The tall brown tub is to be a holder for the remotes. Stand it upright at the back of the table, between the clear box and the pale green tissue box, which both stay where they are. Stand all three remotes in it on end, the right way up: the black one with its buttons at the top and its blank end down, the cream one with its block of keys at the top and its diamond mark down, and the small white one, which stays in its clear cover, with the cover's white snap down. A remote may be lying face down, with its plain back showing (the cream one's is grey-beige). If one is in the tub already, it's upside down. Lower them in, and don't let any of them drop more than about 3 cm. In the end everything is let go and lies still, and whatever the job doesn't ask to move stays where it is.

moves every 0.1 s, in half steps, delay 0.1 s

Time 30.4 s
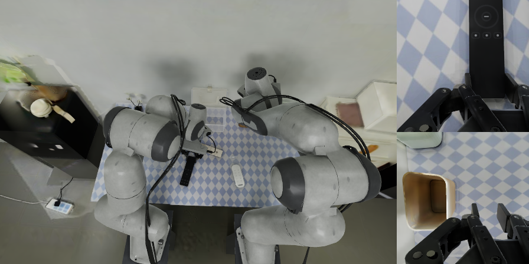C561 R574734395525597506492508401030e569620285 L492787359489591459403500526046e462634320

R492492490502494504500 L500494496500500500460
R492494492502494504500 L500494496500500500460
R492494492502496504500 L500494496
R494494492 L500494496
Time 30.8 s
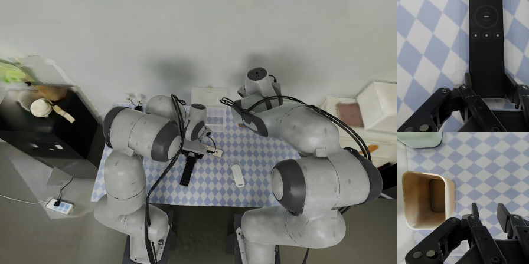C561 R574734394524597506493508401030e569619283 L492787359489591459403500526046e462634320

R496496494 L500494496
R496496496 L500494496
L498494496
L500494498
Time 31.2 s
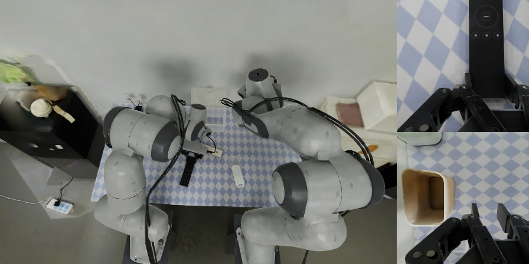C561 R573733393523597508494509401030e569619282 L491787358489590459404500526046e462634320

L500494500
L500496502
hold
hold
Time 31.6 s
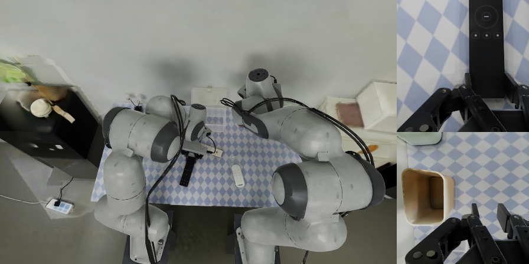C561 R573733393523597508494509401030e569619281 L491786359489591459404500526046e462633319

hold
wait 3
R498498498499506512540 L506470500496496500490
R494494492497512524540 L512440501494492502490
R498492492497512526540 L514430501494490502490
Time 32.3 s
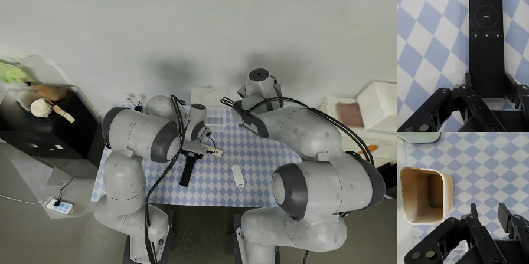C561 R571734393518598506490508401042e569619281 L491784358489590458403500526046e462632318

R504482490495516532533 L530418505488478503490
R503476486496518538524 L544416504484470503490
R501470482494520542516 L558422505478462503490
R501468476492522544507 L566430507474456503490
